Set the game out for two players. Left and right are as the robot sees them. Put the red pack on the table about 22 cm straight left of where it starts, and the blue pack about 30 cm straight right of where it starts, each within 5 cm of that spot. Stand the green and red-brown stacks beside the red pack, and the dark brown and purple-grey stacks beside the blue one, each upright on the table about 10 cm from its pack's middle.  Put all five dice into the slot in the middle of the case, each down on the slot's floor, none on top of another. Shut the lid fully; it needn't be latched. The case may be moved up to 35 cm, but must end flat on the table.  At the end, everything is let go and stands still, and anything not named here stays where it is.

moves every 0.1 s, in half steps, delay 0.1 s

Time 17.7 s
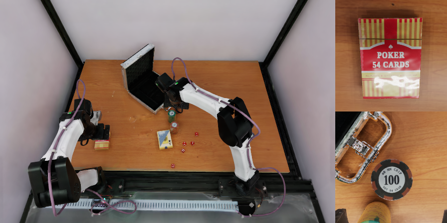C558 R507706390506591540599498489065 L417711348500598520600499505084

hold
R495516504500512500500
R489528509500526500500
R491538512500530500500
R496540511500530500500
R506538511502522499500
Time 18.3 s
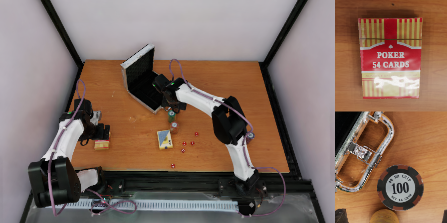C558 R505711392511592538598498478065 L417711348500598520600499505084

R509530515503514500500
R507520515504508502500
R505520519504504502500
R506524518
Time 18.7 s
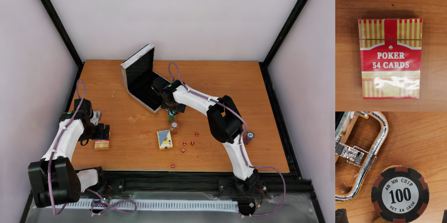C558 R505715392513592537597497474065 L417711348500598520600499505084

R508528517
R511530517
R514530515
R513528513
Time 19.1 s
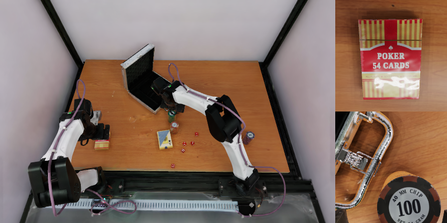C558 R504717394512592538596499473065 L417711349500598520600499505084

R514530512
R512526509
R512522506
R514518505
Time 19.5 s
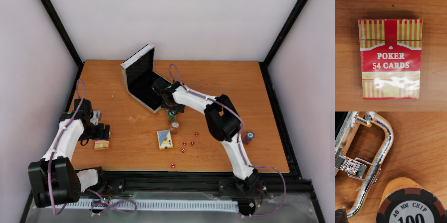C558 R504719395512591539596499473065 L417711349500598520600499505084

R512514503
R512514503
R511510501
R507506502
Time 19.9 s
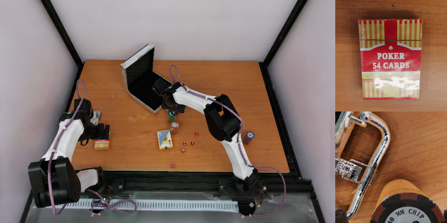C558 R506721395513592538596498472065 L417711349500598520600499505084

hold
hold
hold
hold
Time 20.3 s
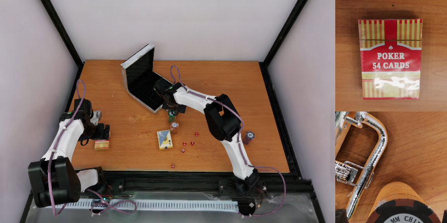C558 R506721396513591538596498473065 L417711349500598520600499505084

hold
R500498500500502500460 L500500500500500500482
R500498500500502500460 L500500500500500500482
R500498500500502500460 L500500500500500500488
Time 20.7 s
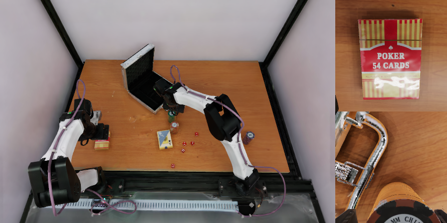C558 R506721396513591539596498473039 L417711349500598520600499505067

R497498500501500502462
R497498500501500502462
R499498498501500502461
R508478497 L525498503502508499500
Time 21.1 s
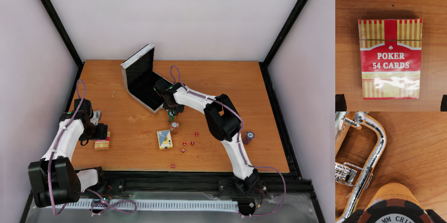C558 R506721396513591539596498473039 L417711349500598520600499505067

R518456494 L549496508504516499500
R542446485500498500490 L577494511506524498500
R564436481500494500490 L592492514508526497500
R575430479501490502490 L587492514509522495500
R578430483504486505490 L585490515510520497500
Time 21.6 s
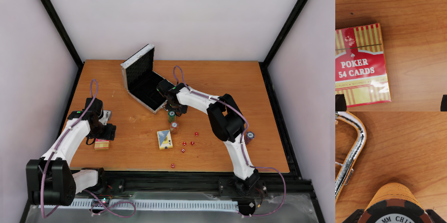C558 R512721393515592536596494473039 L428711350504598521599498489067

R570434486507482509490 L586488519512520496500
R563442489510480510490 L589488520510520497500
R559450495511478511490 L588488522510520497500
R557456499513478513490 L590488524510520497500
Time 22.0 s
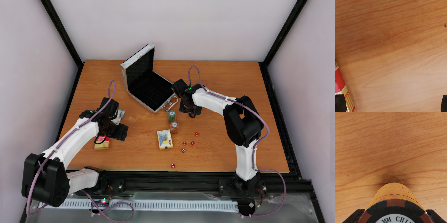C558 R529717387515593534597492478039 L443710351511597523596496472067

R556460500513478513490 L588488522512520496500
R557460499514476512490 L590488524513522497500
R556460500514476512490 L591488523513522497500
R554462501514476512490 L590488524513522497500
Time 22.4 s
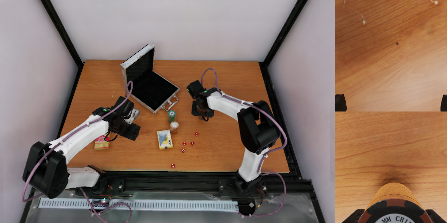C558 R542717383512594533599493485039 L457709353516596524591496458067

R555464503514476512490 L592486524513522497500
R555466503516474511490 L592486524515524496500
R555470503516474511490 L594486523515524496500
R555472503516472511490 L594486523514524495500
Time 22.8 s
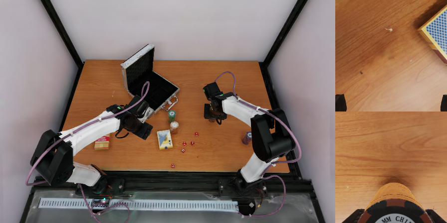C558 R555717379508594533599494491039 L471708356521594525584496445067

R555474505516472511490 L594486523514526495500
R549478508517472509490 L590486521513526497500
R527476512517476509490 L568488516510522497500
R512482516517478509490 L559490510510520497500
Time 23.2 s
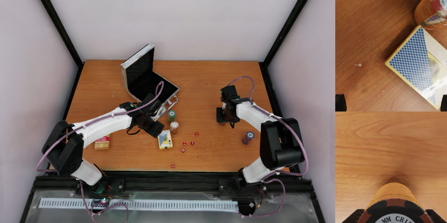C558 R567718376505594533600496497039 L484707358526593526576497436067

R502488522517480509490 L549490508509516498500
R500492523517484509490 L551490506509516498500
R503490523519486508490 L548490506509516498500
R502486526519490508490 L539492505509514498500
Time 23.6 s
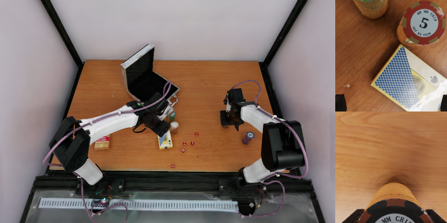C558 R569721374502595533600497502039 L489706359528592526572497431067

R496484528519490508490 L534492504507512499500
R497486525518490506490 L531492504506510498500
R499490521515492506490 L531492504506510498500
R499494518512492506490 L530494502506510498500
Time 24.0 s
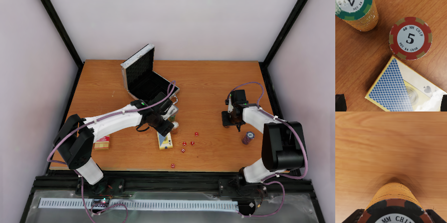C558 R571721375501593536600498504039 L493706360529592526569498428067

R501496514512492506490 L531494501506510498500
R497496512509494505490 L526494500506508498500
R496494511508494504490 L520494500506506498500
R495494509505494504490 L514492499504504499500
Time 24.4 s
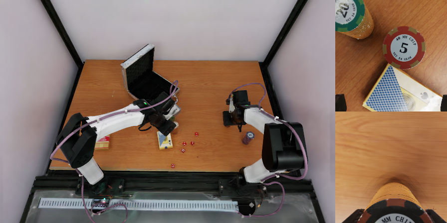C558 R572721376500593538600498505039 L495706361530592526567499426067

R495494509505494504490 L514492499
R493494508506496505490 L513494497
R493494508506496505490 L510496497
R493494508505496504490 L508498497
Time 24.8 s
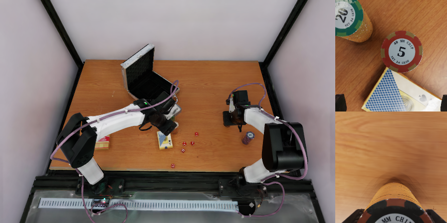C558 R572721376499592538600498506039 L496706361531591527567499426067

R493494508505496504490 L504498499
R493494508505498504490
R495494506 L502498503
R496494505
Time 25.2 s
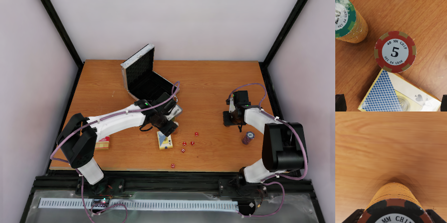C558 R572721377499592539600499506039 L497705360531591526566499425067

R496494505
R497494502
R497494502
R498494504
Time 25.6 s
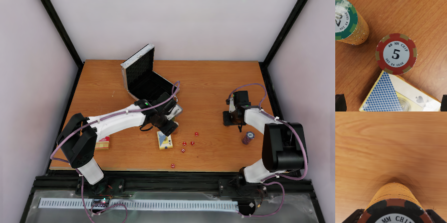C558 R572721377498592540600499507039 L497705360531591527566500425067

R498496504
R500496503
R500496503
R501496504
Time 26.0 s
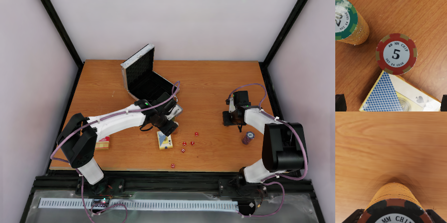C558 R571721377497592540600500507039 L497705360531591527566500425067

R501496504
R502496503
R502496503
R502496503502500499520
R500496503502500499520
R500498503500500500519
R500504497
R502510493494500499500
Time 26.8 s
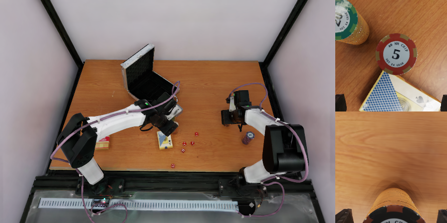C558 R571720378497590543600500507057 L497705360531591527566500425067

R501510492494500499500
R499510493494500499500
R500492490494500499500 L509520505
R500474487494500499500 L521538514
R503454478494500499500 L528556519
R502438473 L529560521
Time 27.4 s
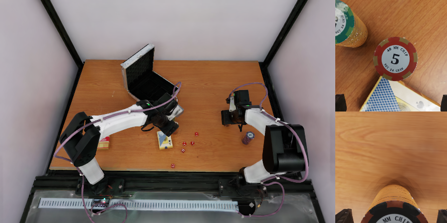C558 R571718377497591541600500507057 L499710362530592526566500425067

R502442470 L524542517
R501454469 L519530515504498495500
R504468469493500501500 L513522513504498495500
R502474470492500499500 L507524509
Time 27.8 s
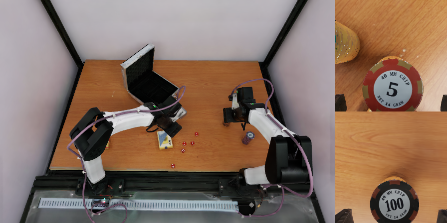C558 R571710374497590542600500507057 L503716364531591527565500424067

R502474476 L504526505
R502474480 L498526501
R502476480 L497526500
R502476483 L496526498
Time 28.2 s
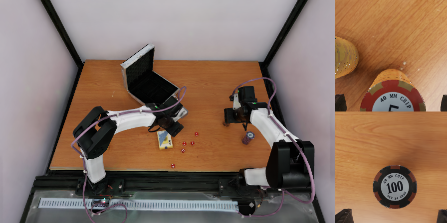C558 R571707372497591541600500507057 L504718366533590528565500424067

R502476483 L493528498
R502478486 L493524498
R503484490 L492520496
R501488492 L489518493
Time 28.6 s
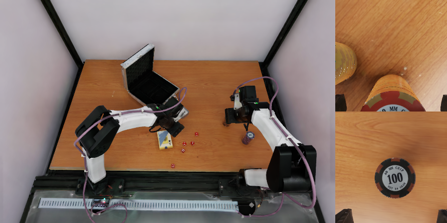C558 R572705371497591541600500507057 L505719366533590528565500424067

R501492494 L489516493
R502492496 L489514493
R500492497 L488514491
R500492497 L489512493
